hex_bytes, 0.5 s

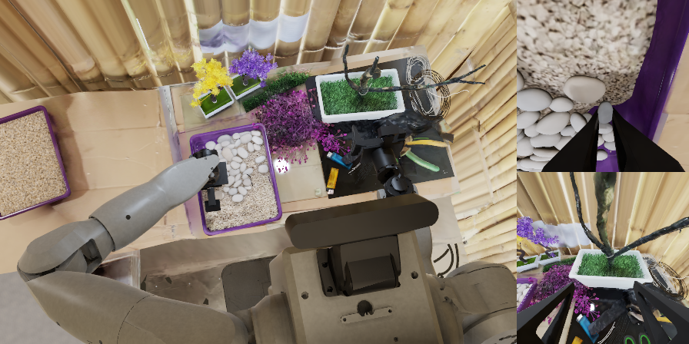R 318 1155 401, -16 34 92, 99 1 17, 90. L -122 1351 294, -3 100 1, -99 -3 -14, 18. Camera 1365, 2 97 23, 100 -2 0

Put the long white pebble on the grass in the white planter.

8008008008008008000218087A05DF8067F7800FFF
